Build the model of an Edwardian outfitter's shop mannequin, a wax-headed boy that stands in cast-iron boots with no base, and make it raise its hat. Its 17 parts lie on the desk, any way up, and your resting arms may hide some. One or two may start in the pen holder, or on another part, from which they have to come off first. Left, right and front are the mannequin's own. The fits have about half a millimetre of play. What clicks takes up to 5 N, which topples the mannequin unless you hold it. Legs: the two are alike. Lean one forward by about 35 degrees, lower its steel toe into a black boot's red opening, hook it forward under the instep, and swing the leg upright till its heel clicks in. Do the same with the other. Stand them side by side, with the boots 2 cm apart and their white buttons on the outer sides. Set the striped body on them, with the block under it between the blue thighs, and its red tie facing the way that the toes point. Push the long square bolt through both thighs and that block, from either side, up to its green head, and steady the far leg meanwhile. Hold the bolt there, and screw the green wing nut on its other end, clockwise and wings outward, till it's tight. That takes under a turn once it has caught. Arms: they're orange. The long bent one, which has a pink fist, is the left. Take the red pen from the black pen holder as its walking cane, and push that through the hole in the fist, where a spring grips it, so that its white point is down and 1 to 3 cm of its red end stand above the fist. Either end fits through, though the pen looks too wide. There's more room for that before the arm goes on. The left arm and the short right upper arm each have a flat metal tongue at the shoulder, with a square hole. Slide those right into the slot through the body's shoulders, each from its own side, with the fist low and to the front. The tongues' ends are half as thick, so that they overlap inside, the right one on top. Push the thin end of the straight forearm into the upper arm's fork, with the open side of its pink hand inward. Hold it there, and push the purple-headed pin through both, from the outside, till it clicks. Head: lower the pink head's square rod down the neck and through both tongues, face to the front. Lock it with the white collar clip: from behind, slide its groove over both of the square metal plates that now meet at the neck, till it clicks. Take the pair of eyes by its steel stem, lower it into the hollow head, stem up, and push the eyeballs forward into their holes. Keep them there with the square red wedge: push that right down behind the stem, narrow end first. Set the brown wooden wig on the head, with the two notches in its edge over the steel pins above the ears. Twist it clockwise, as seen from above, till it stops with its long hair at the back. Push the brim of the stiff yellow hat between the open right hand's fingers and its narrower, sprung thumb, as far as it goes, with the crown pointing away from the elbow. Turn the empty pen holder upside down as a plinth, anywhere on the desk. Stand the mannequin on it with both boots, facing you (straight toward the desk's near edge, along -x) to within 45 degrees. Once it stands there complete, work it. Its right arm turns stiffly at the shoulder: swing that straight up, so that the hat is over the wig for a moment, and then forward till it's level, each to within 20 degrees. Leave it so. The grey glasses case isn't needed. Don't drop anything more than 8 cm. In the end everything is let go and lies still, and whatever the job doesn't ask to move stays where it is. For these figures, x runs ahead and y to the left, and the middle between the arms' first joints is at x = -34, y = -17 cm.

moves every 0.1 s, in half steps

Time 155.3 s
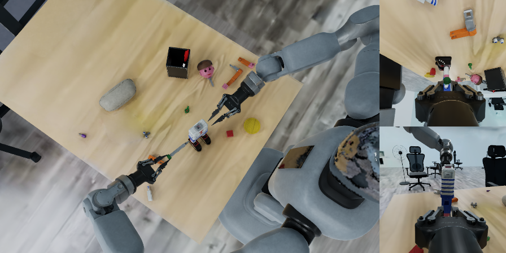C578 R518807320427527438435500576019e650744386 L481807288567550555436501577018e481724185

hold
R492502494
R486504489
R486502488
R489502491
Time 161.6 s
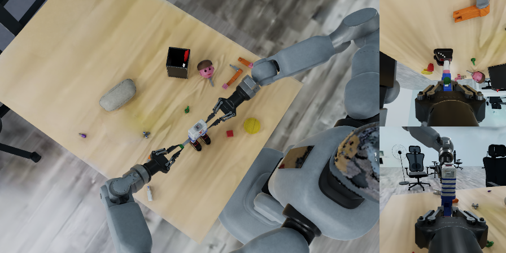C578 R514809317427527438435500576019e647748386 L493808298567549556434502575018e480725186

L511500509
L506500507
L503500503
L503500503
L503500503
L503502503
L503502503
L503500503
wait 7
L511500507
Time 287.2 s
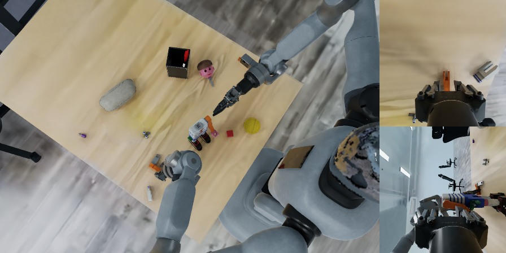C578 R521788324426502432502600500040e621712396 L467838278462592505449483416035e480737192

hold
hold
L502502501498500501466
L500502500498500501466
L500500500500500500477
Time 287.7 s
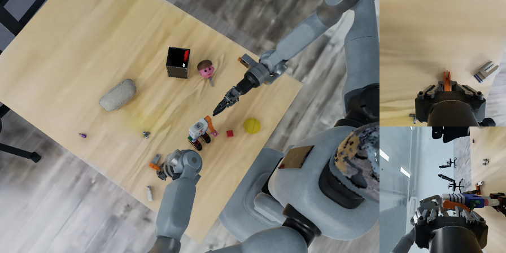C578 R521788324426502432502600500040e621712396 L468838278462592505449483416016e480737193

L499500498500500500486
L500500500500500500486
L500500500500500500486
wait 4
R500500500500500500469 L506486498
R500500500500500500469 L510470499
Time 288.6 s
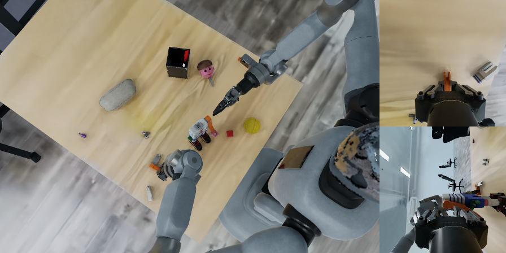C578 R521788324426502432502600500023e621712396 L468837277462592504449483416016e480737193

R500500500500500500478 L519448501
R500500500500500500494 L523432501
L522442504
L523442508501506496490e493458496
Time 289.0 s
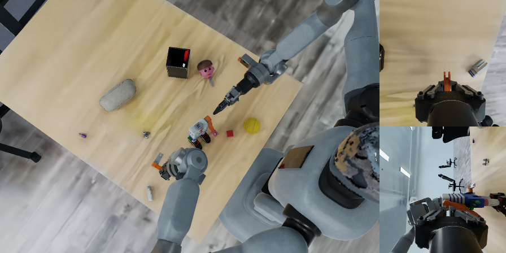C578 R521788324426502432502600500008e621712396 L473826277463593504449483416016e480733191

L529438506501510489490e492446494
Re487494500 L522432510502512491490
Re487494500 L526436511498512488490
L530434516498514486490
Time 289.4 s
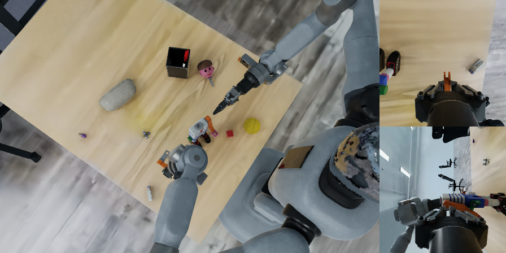C578 R521788324426502432502600500008e620711396 L479814279472596505441488420016e478724190

L523434520500514487490
L524436518500514485490e495442504
L524434518500514485490e495434506
L520436517500512487490
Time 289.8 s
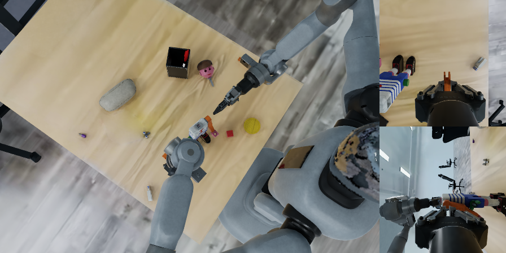C578 R521788324426502432502600500008e620711396 L485801282484599507432495427016e478714191

L522446516498512488490
L517452516499510490490
L513460515500508492490e501450510
L510468512500508494490e503444510
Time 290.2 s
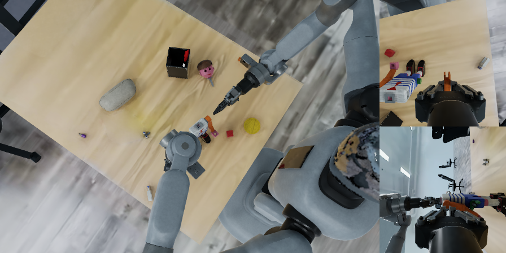C578 R521788324426502432502600500008e620711396 L489792285493599507427500432016e477707192

L507474508499506496490
L506482505499504496490
L506490507
L507496508e504460513
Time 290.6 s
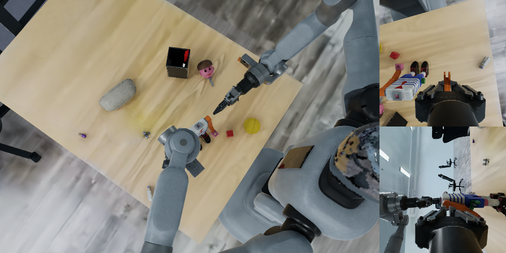C578 R521788324426502432502600500008e620711396 L491789286496600507425502433016e478702194

L510498512e503450518
L506498507
L508500506
L511498507
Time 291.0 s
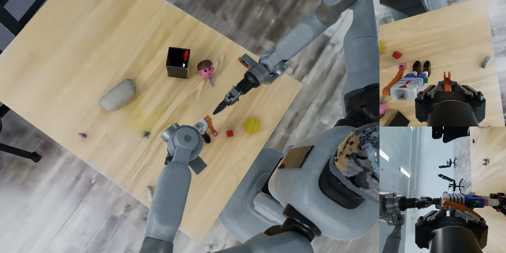C578 R521788324426502432502600500008e620711396 L493789288496600507426501433016e478696197

L507498504e505472509
Le506474505
hold
hold
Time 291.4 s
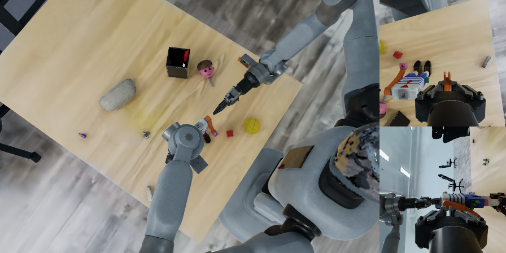C578 R521788324426502432502600500008e619711396 L493788288496600507425501433016e478693198

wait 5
R494500493501500502500
R488502489503500503500
R488502487504500505500
R490500488
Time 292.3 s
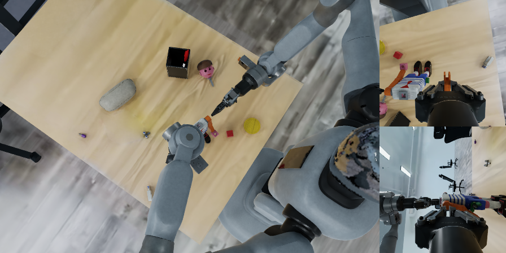C578 R519788322426501433500600502008e618712396 L493788288495600507425501433016e478693198

R493502490503500503500
R491500490
R491500490
R494498493
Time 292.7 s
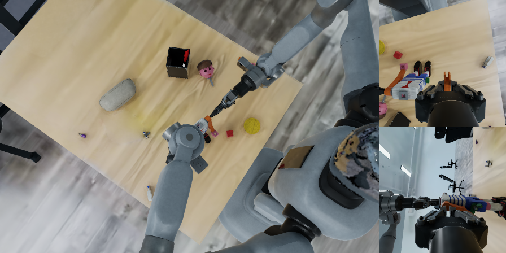C578 R518788321426501433498600504008e616713396 L493788288495600507425501433016e478693198

R497500497
R499500496e489496499
Re491496498
hold
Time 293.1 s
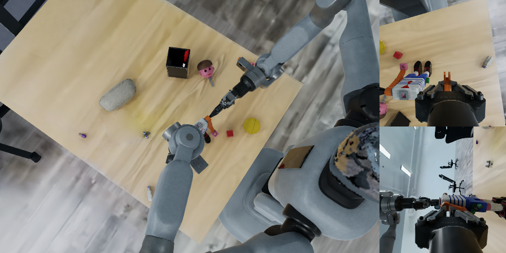C578 R517788321426501433498600504008e615712396 L493788288495600507425501433016e478693198

hold
hold
L504500505503502503490
L507500508506502505490
L511500507503502503490
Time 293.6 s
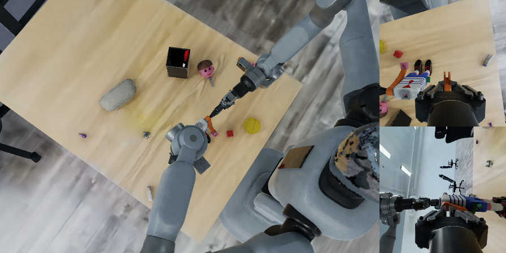C578 R517788321426501433498600504008e615712396 L494788289493599509425501434016e478693198

L511500507504502505490e504478507
L511500509506504507490e506474507
L509502503504504505490
L506502500
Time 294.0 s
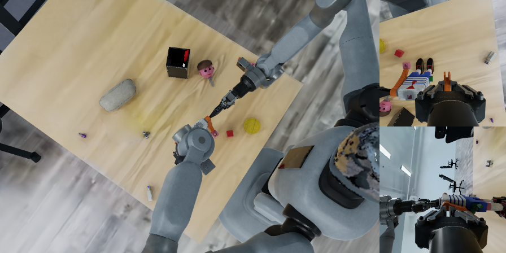C578 R517788320426501433498600504008e615712396 L496788291490599512424500435016e479690199

hold
hold
hold
L503500503
L506500507499500498490
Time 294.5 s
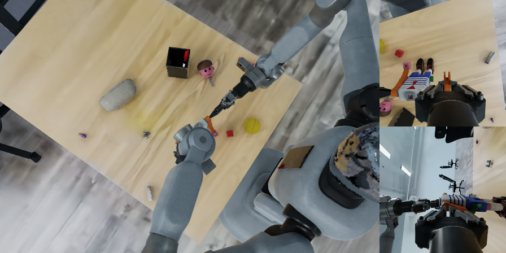C578 R517788320426501433498600504008e615712396 L496788291490599512424500436016e479689200

L507500504496502495490
L503498503496500495490
L500500506502500501490e504484505
L500502508509500508490e505488496
